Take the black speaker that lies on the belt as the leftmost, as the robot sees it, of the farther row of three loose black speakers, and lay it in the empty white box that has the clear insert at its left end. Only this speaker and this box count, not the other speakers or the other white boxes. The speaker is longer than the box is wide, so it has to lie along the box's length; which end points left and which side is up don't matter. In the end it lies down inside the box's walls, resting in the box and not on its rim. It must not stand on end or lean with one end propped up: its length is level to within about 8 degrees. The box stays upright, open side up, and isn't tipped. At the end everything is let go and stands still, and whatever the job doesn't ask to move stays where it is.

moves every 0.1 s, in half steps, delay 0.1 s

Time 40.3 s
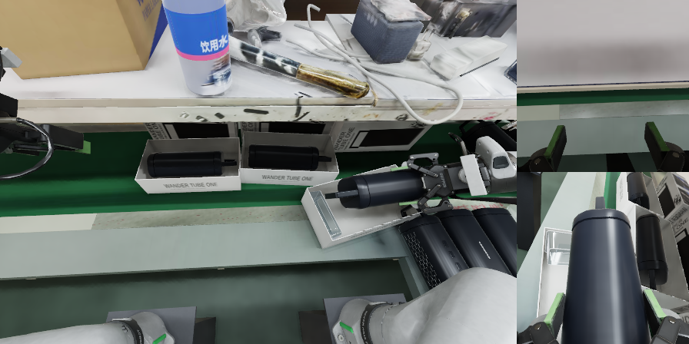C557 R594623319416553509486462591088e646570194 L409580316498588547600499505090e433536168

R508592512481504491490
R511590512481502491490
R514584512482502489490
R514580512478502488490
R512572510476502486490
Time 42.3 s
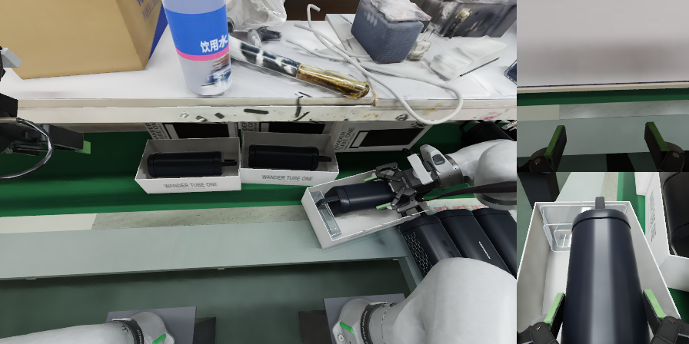C557 R592646325417555490482490598088e655567219 L409580316498588547600499505090e433536168

R520522484493500487490
R520522484493500487490
R520522484493500487490
R520522484493500487490
R519518485495500488490
R513512488495500491490
R509508492497500494490
R505506493
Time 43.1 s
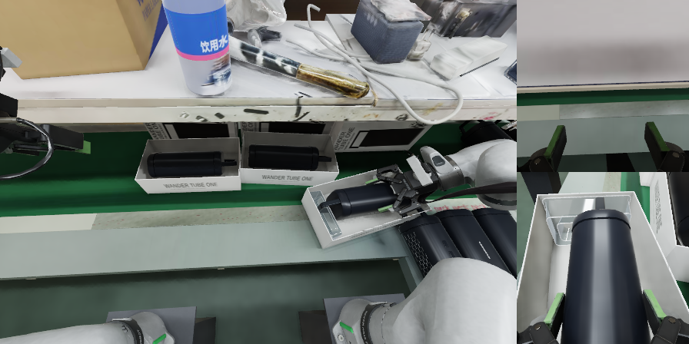C557 R594648324420558489482493598088e655565219 L409580316498588547600499505090e433536168

R502504496
R499502496
R499502496
R499502496
R499502496
R499502496
R499502496
R499502496
R500502497
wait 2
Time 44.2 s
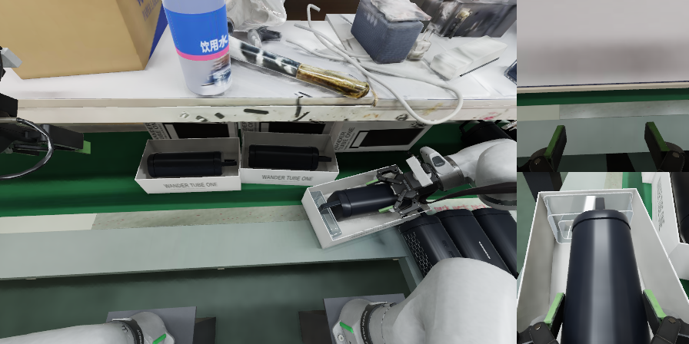C557 R595649323420559489481493598088e655565219 L409580316498588547600499505090e433536168

hold
R500500497500500500514
hold
hold
hold
R500502497
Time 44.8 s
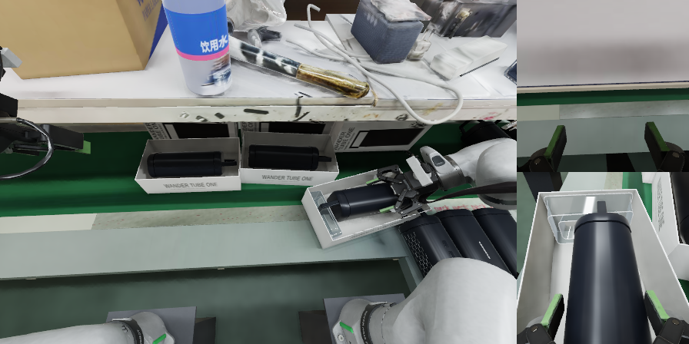C557 R595648323420559489481493598091e655564219 L409580316498588547600499505090e433536168

R502504496
R502504496
R500504497
R500504497
R500504497
R503496497500500503500
R504486496501500507500
R507470496502500514500
R511456498503500521500
R522446491505498523500
R529444484506498524500
